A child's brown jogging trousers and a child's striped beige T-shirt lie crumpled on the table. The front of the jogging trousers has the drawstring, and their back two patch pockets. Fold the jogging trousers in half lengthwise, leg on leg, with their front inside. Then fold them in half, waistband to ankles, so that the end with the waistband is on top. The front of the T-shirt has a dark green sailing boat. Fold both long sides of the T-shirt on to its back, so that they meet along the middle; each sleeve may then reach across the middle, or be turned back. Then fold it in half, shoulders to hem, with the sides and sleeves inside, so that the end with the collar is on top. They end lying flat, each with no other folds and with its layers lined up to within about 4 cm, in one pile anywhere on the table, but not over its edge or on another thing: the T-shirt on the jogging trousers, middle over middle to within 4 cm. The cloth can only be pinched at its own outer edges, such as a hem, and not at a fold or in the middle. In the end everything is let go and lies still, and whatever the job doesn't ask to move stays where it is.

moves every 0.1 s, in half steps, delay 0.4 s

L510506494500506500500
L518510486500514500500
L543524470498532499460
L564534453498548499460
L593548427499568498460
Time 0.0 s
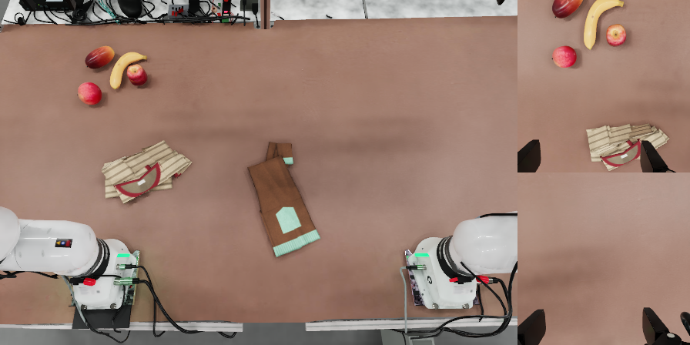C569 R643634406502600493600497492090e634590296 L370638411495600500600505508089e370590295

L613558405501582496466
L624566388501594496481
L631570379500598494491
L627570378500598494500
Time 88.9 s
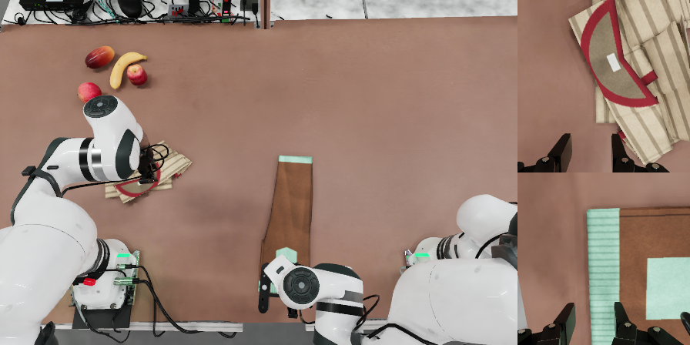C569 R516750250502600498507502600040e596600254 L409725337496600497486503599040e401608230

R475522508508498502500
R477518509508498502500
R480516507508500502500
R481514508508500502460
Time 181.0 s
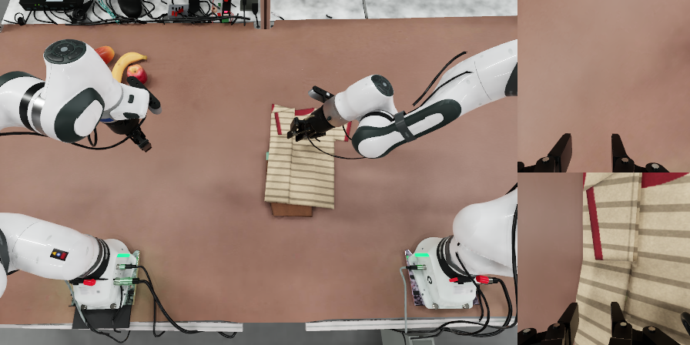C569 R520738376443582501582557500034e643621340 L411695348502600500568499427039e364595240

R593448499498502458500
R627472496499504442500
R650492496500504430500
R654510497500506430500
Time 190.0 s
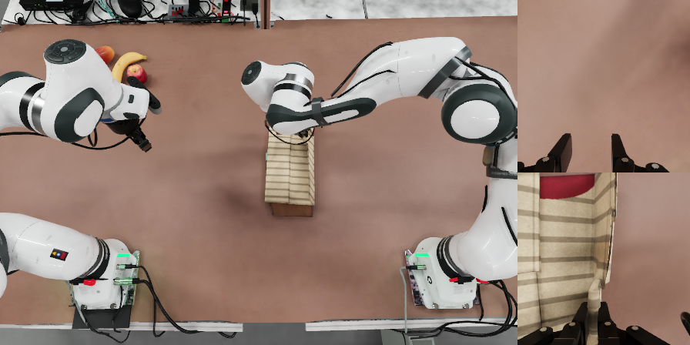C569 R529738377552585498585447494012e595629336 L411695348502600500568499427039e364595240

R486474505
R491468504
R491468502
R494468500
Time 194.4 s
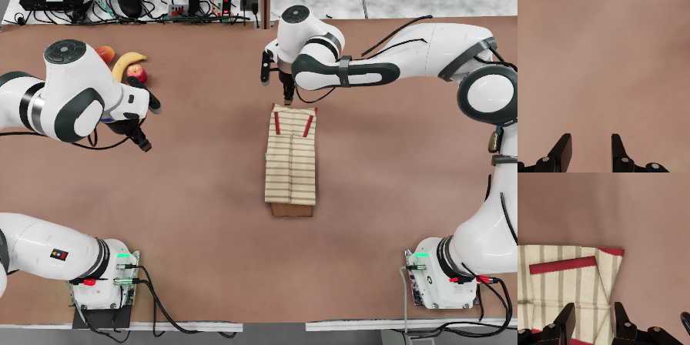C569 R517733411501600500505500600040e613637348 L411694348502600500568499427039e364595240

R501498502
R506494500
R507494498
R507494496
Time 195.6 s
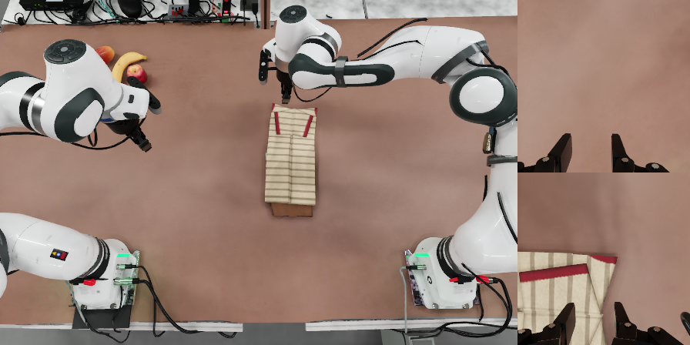C569 R515735414501600501505499600040e611640349 L411695348502600500568499427039e364595240

R503504497
R503504497
R503504497
hold
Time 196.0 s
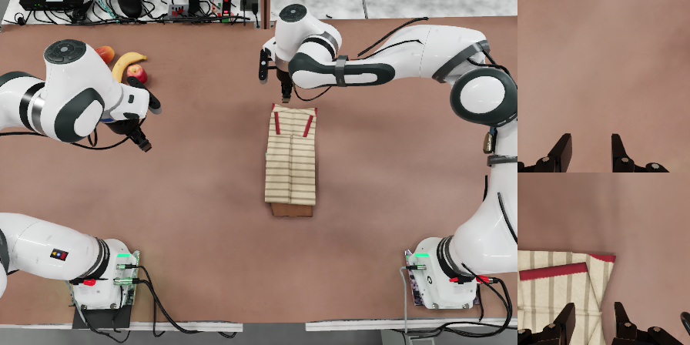C569 R515734414501600501505499600040e611639348 L411695348502600500568499427039e364595240

hold
hold
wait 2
R490506506499514502490
R483514510499526502490
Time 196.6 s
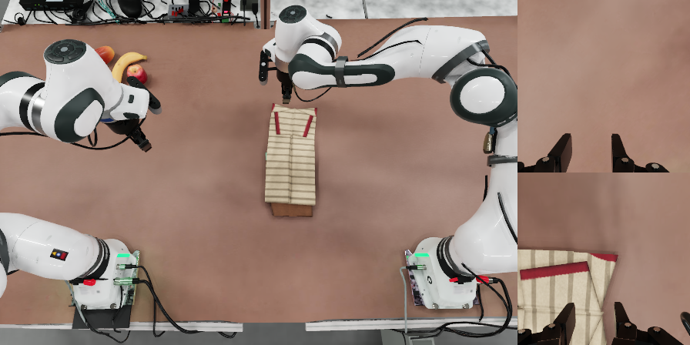C569 R516735414501600501505499600040e611639348 L411695348502600500568499427039e364595240

R470532519498544501491
R454548525497556503500
R449568522497550505500
R448586517496540507500
R458594510494526507500
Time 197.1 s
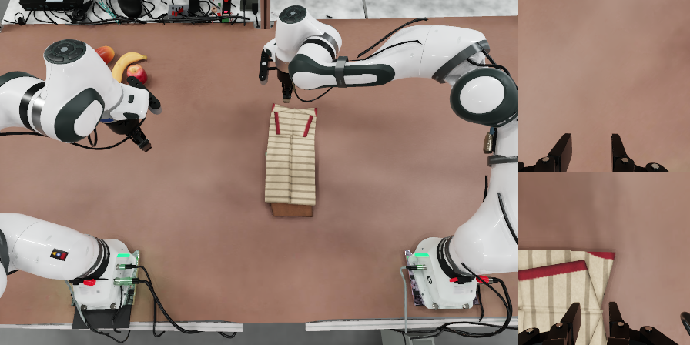C569 R517736414503600502513498599030e610640348 L411695348502600500568499427039e364595240

R467592508494516507500
R473578508494512507500
R475564508497510505500
R477546509498508506500
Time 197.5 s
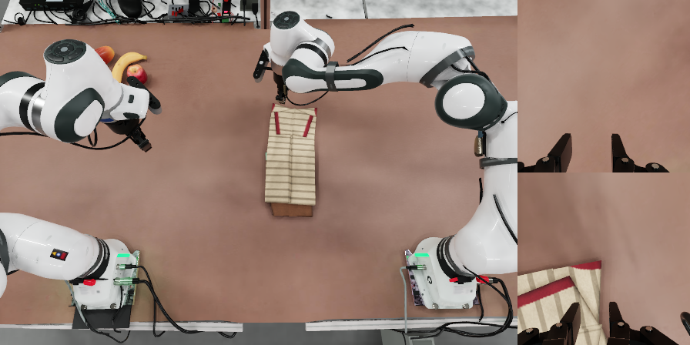C569 R513744416504600502531497595030e605645348 L411695348502600500568499427039e364595240

R477536509499508504500
R477526509501506504500
R478524507501506504500
R480524507499506504500
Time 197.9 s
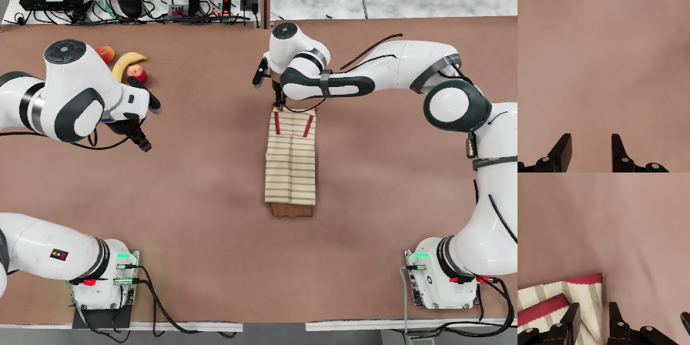C569 R512753416503600500533499594030e604650349 L411695348502600500568499427039e364595240

R480524505499506504500
R480524505499506504470
R480524505499506504470
R482524506499506502471
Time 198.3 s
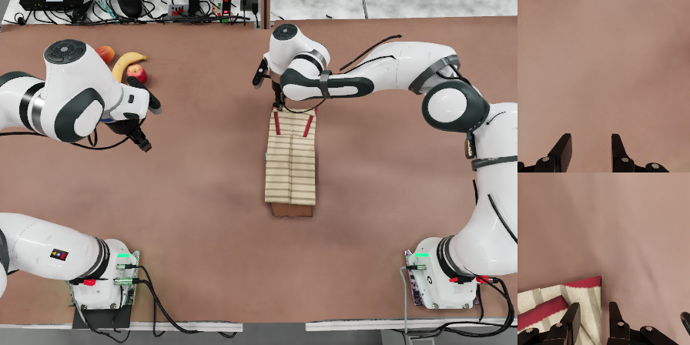C569 R512753417502600500533499594030e603651350 L411695348502600500568499427039e364595240

R487524503499504502488
R489524501499504502489
R489524501499504502489
R489524501
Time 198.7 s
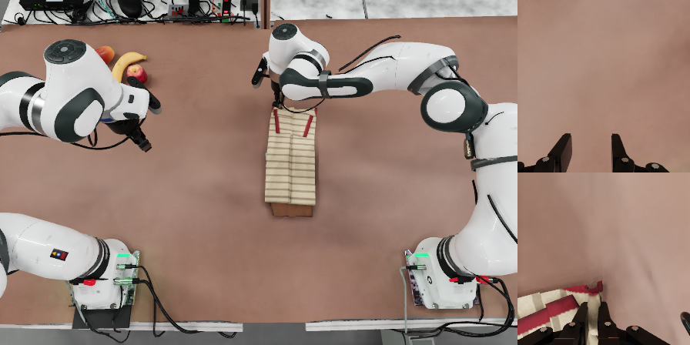C569 R511753417502600500534499594011e603651349 L411695348502600500568499427039e364595240

R489522501
R489522501
R491522502
R491522502
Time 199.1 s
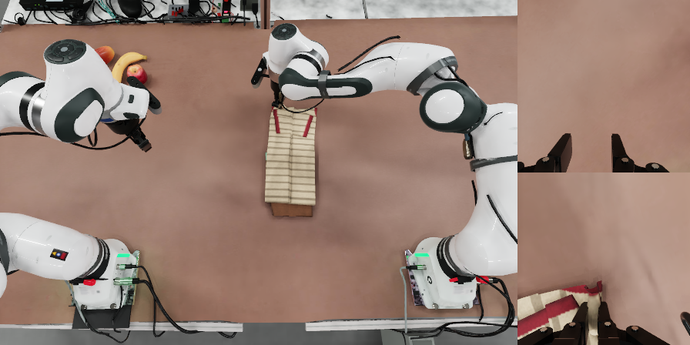C569 R511753417501600500535499594011e603651349 L411695348502600500568499427039e364595240

R491522502
R491522502
R491522502
R492522500
R492522500
R492522500
R492522500
R492514498499500502490
R493506496
R492482492504496501490
R491460485506492500490
R492430475510488501490
R498404468513484499490
R507384456513482497490
R517376449514480495490
R525374436514480493490
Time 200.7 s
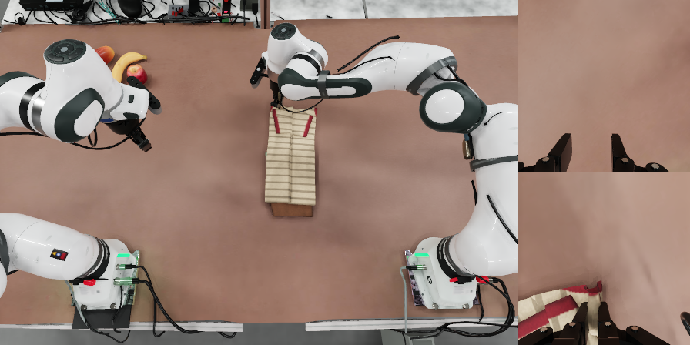C569 R509751417500600502534498594011e603649349 L411695348502600500568499427039e364595240

R531378429513478491490
R533384420513478491490
R534388416513480491490e544382441
R536396408513482491490e542384434
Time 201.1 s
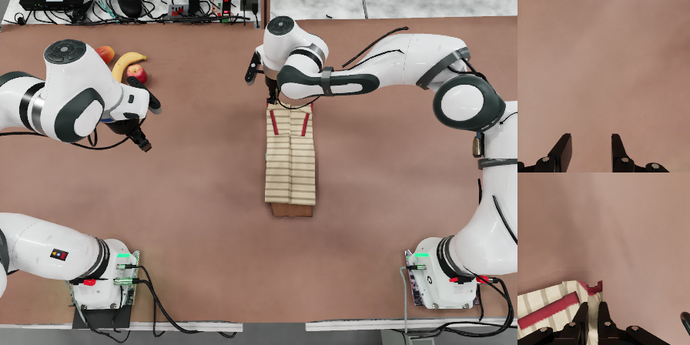C569 R505735412499600507526493596011e605639346 L411695348502600500568499427039e364595240

R535400404513486491490
R533406397510488492490
R530412394510492492490
R530422392512494493490
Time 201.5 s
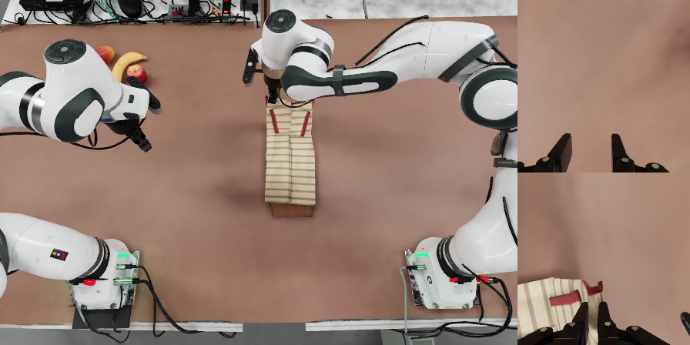C569 R504718402499599514516487598011e610626340 L411695348502600500568499427039e364595240

R530432394514496493490
R532448395516496494490
R531460396516496494490
R532478399520496493490
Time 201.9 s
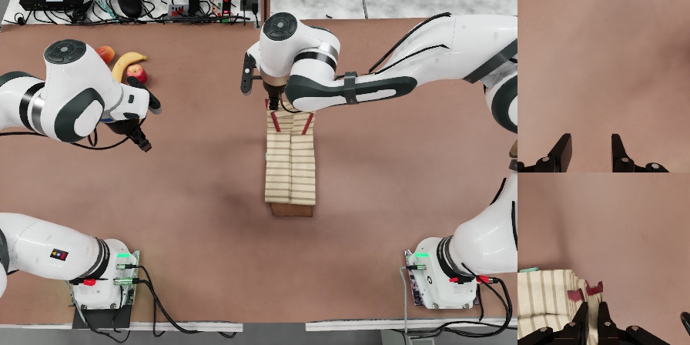C569 R504705388500598519509481598011e613614332 L411695348502600500568499427039e364595240

R531492403522498493490e506430390
R531512405527496492490
R532528407531496492490
R530540415534494490490
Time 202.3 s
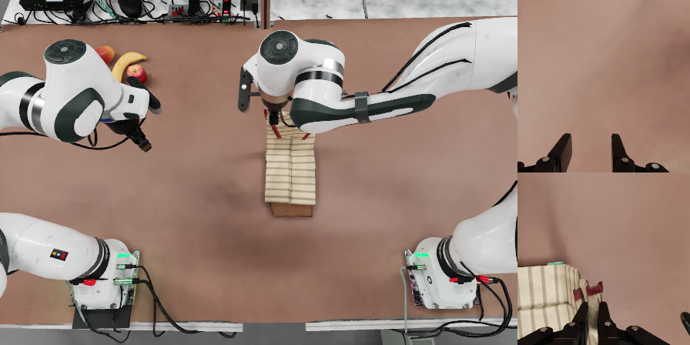C569 R503698373500596526505474596011e614605322 L411695348502600500568499427039e364595240

R526544424535494491490
R520548431535492491490
R516550438534492490490
R513552443534490490490
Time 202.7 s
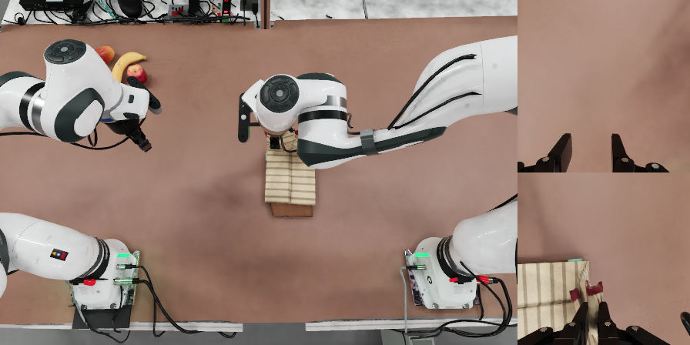C569 R504701357501593536501464593011e613599312 L411695348502600500568499427039e364595240

R512552445534490490490
R512552447532492490490
R510556447529494491490
R505560448527494491490
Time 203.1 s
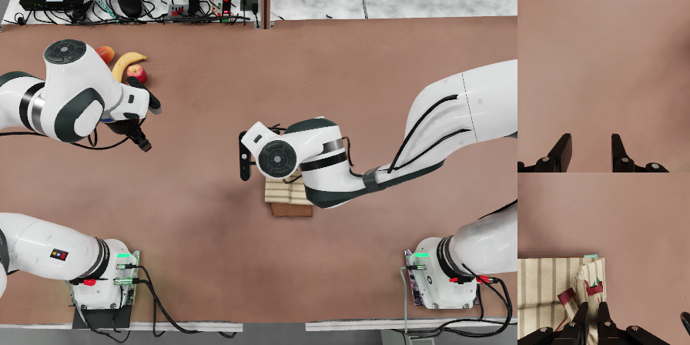C569 R504710345502587549494451587011e609597307 L411695348502600500568499427039e364595240

R504566452525494490490
R503568455521494491490
R502568459521494491490
R501566463519496492490
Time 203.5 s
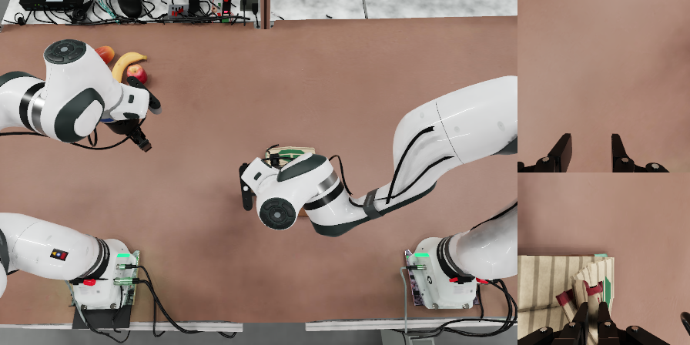C569 R505718335503578562488438578011e603600306 L411695348502600500568499427039e364595240

R500564467520496493490
R497558470519496492490
R494556476519498492490
R492550481516498494490
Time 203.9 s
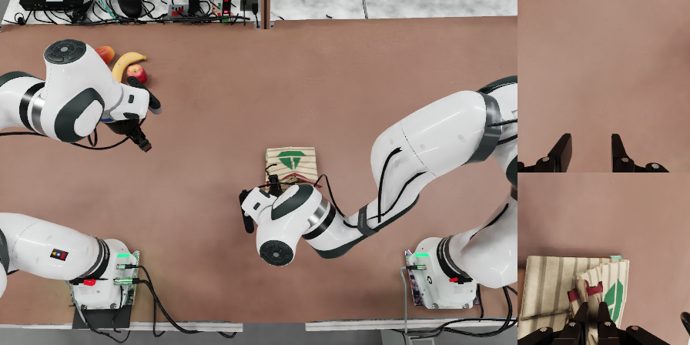C569 R505728327503572570482432571011e594605307 L411695348502600500568499427039e364595240

R491546485516500496490
R494536490511500497490
R497528495509502498490
R498514501506502500490
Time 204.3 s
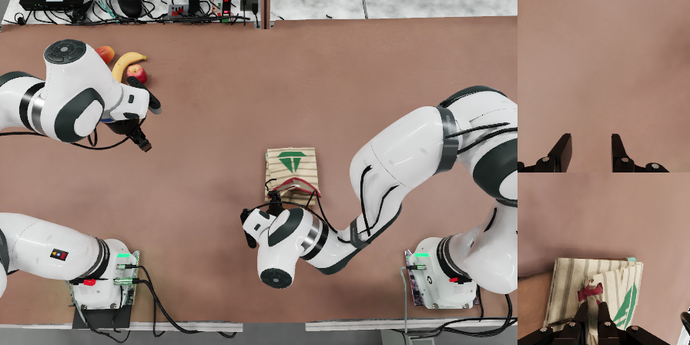C569 R506736322504565576478427564011e585611308 L411695348502600500568499427039e364595240

R496504507506502500490
R496496509506500502490
R497494510506500502490e496500493
R498494508
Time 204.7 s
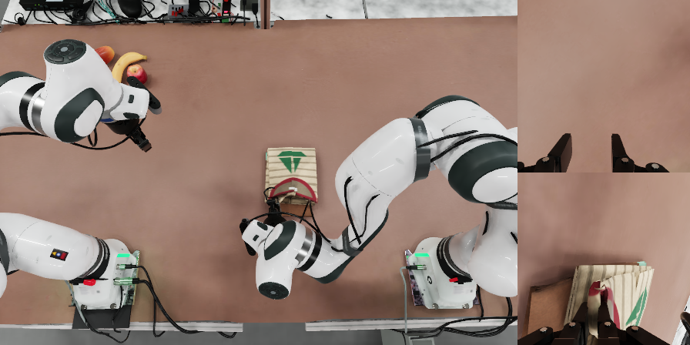C569 R505742319505563577477425562011e580616308 L411695348502600500568499427039e364595240

R498494506
R498494506
R499494504
R501494504
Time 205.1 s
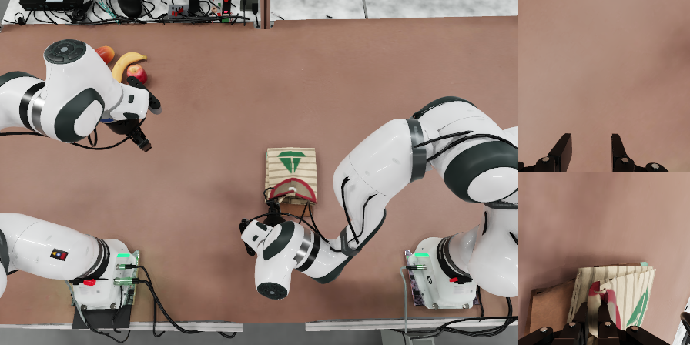C569 R505742320505563578477425562011e579617309 L411695348502600500568499427039e364595240

R501496502
hold
hold
hold
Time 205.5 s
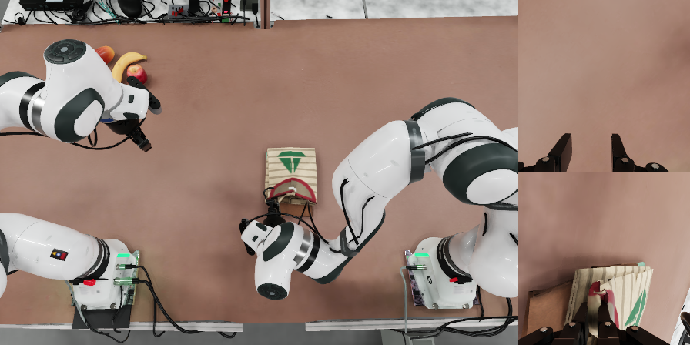C569 R505742320504562579477424561011e579617308 L411695348502600500568499427039e364595240

R500498500500500500521
R500498500500500500521
R500498500500500500521
R500498500500500500510
hold
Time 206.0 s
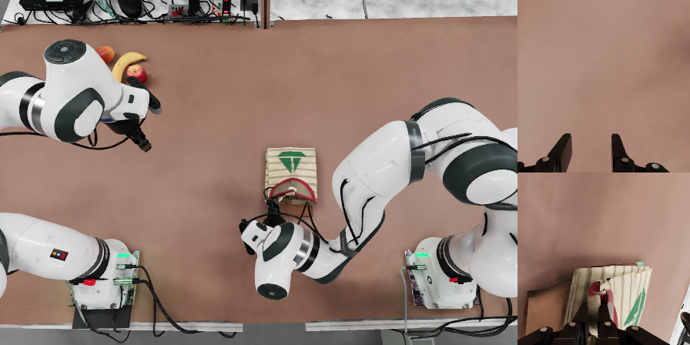C569 R505742320505561579477424561011e579617308 L411695348502600500568499427039e364595240

hold
hold
hold
hold
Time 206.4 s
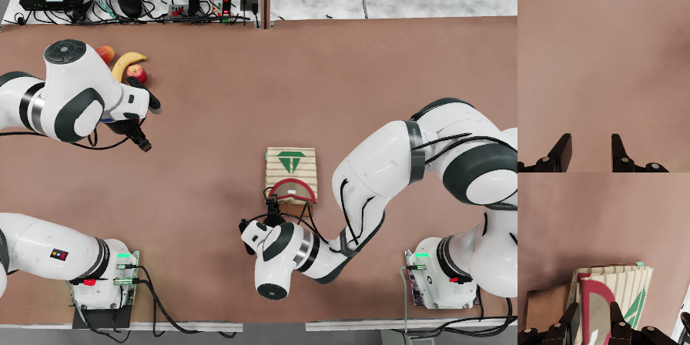C569 R505742320504561579477424561032e579617308 L411695348502600500568499427039e364595240

hold
hold
hold
hold
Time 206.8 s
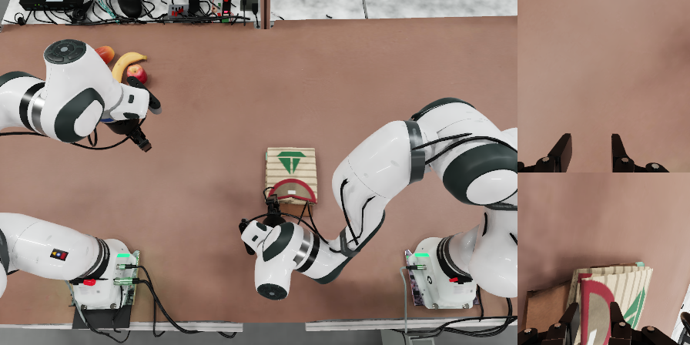C569 R505742320504561579477424561032e579617308 L411695348502600500568499427039e364595240

R502496492
R502490484
R501476463
R500464444498502499500
R508444436487504501508
R513428435479508503508
R533402467459512506507
R554386498444514508500
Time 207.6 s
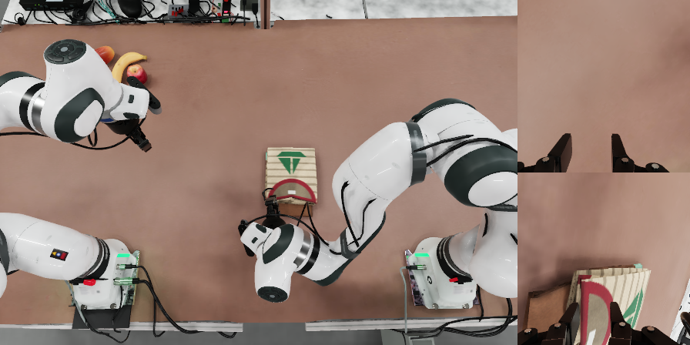C569 R504740317503561579477423560032e580615306 L411695348502600500568499427039e364595240

R572384533440514509500
R576404557452510508500
R588438552465508499500e629406312
R581460540473506499500e584440257
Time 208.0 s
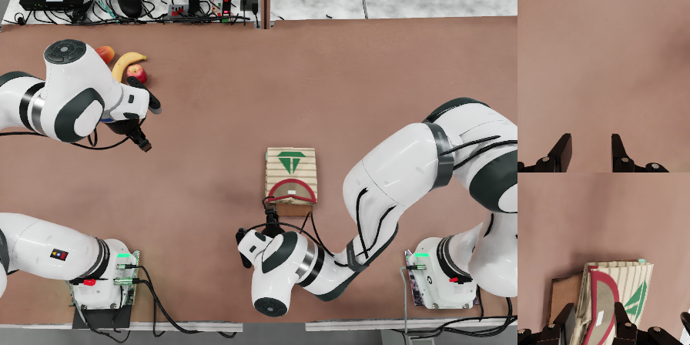C569 R504728307506573568483434573040e589607302 L411695348502600500568499427039e364595240

R551456534482504506500e557466258
R548420554480508513500
R534418552488506513500
R549400558475508516500
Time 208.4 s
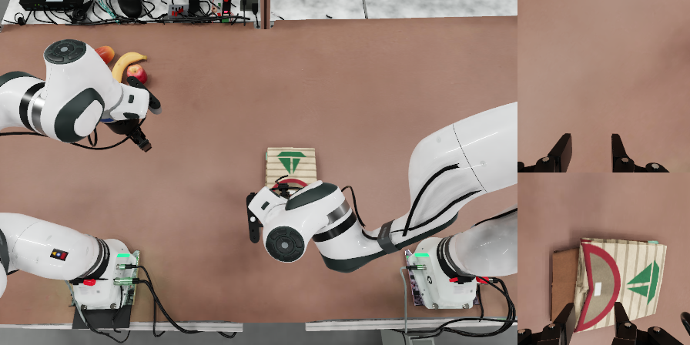C569 R515717312509590542490459590040e610593289 L411695348502600500568499427039e364595241

R561400553459512516500
R578398557443514514500
R568414549449512512500
R549436533458508510500
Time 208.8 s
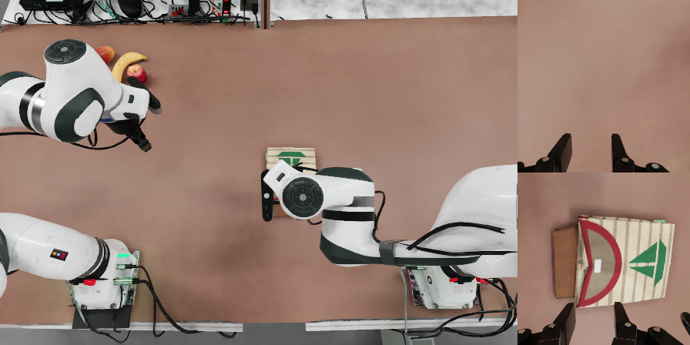C569 R521707319507595532497468595040e618590266 L411695348502600500568499427039e364595241

R518466509472502505500
R503488490483498502500
R492498483489496501500
R490502483491496502500
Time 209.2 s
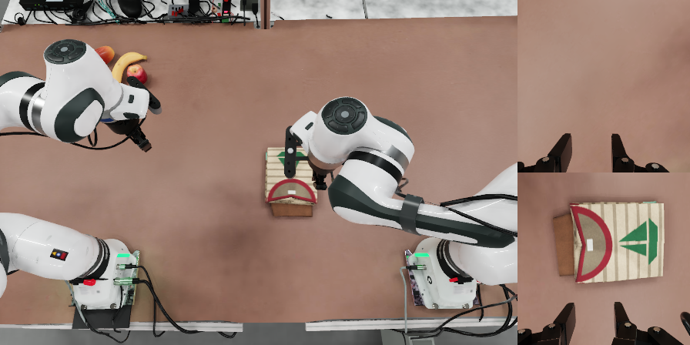C569 R533692329502600509506491599040e626590259 L411695348502600500568499427039e364595241

R493502488491496502500
R494502490492498500500
R497502495492498500500
R496500499
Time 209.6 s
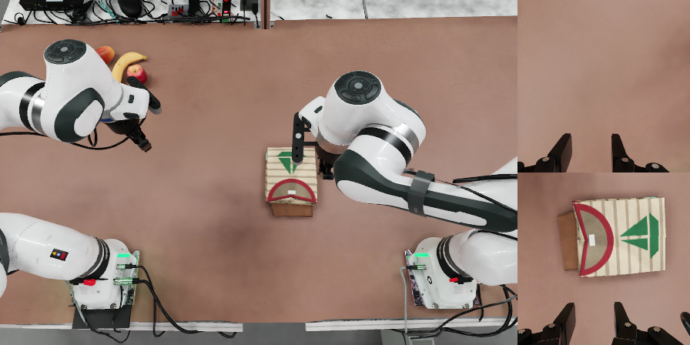C569 R534691329501600505507495600040e627589260 L411695348502600500568499427039e364595241

R495500503
R496502507
R496504507
R497504505
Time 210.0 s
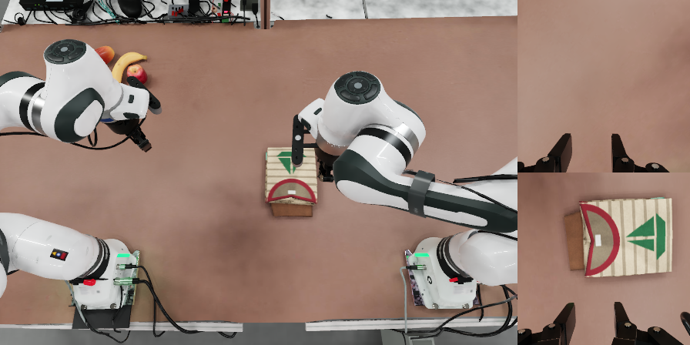C569 R534691327501600502506498600040e627589260 L411695348502600500568499427039e364595241

R498504501
hold
hold
hold
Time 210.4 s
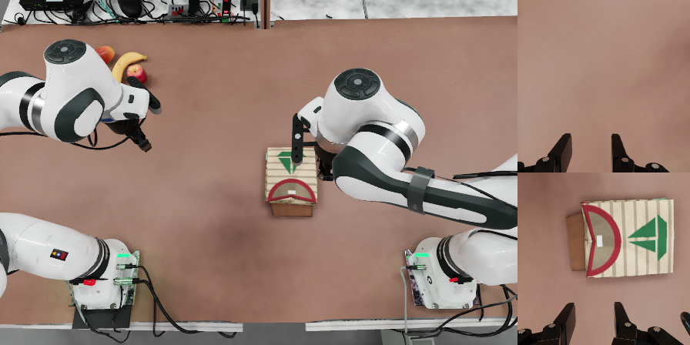C569 R534691328501600501506499600040e626589260 L411695348502600500568499427039e364595241

hold
hold
hold
R504498501
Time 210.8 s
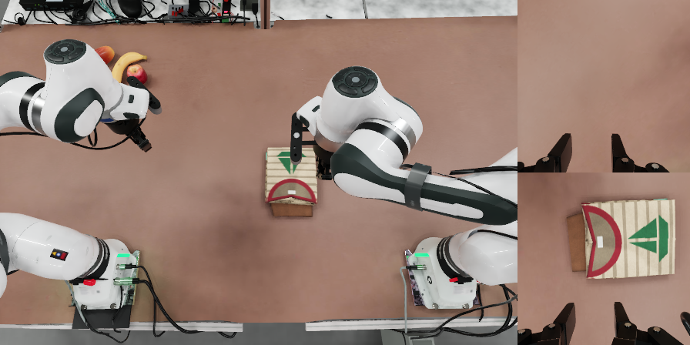C569 R533691328501600500506500600040e626589261 L411695348502600500568499427039e364595241

R504498501
R504498501
R504498501
hold
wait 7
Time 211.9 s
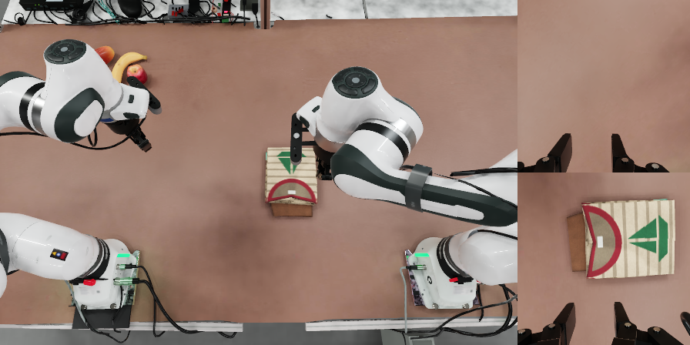C569 R533691328501600501506499600040e626589261 L411695348502600500568499427039e364595241

done
